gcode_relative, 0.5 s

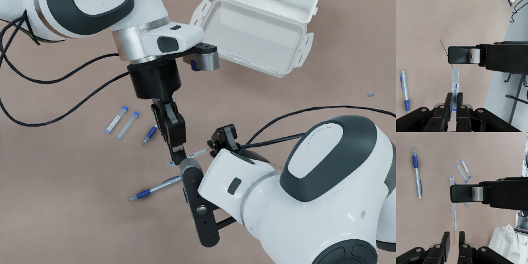R 270 -42 166, 65 29 -70, 66 24 71, 17. L 254 24 173, -67 -25 -70, -64 -29 71, 10. Camera 0 -3 799, 43 -1 -90, 0 -100 1

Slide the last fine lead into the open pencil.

T1 G91 G1 X0.0 Y0.0 Z0.0 A0.0 B0.0 C0.0 S16.3
T2 G91 G1 X0.2 Y2.2 Z-0.1 A0.4 B-0.2 C-0.1 S8.9
